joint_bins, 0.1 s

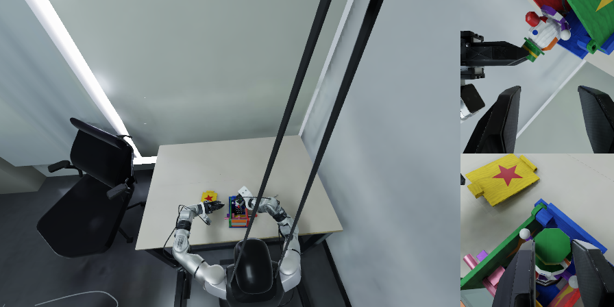R joints -74 -31 25 7 83 73 -24, 373 0 167, 57 49 -66, 64 -77 -1, 23. L joints -80 67 -74 33 81 -37 60, 359 106 168, 30 -92 -26, 66 39 -64, 41. Camera -77 75 1094, 65 -4 -76, -9 -100 -2

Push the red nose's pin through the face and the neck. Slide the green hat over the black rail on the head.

128 127 128 128 129 128 129 58 128 128 128 128 128 128 128 123
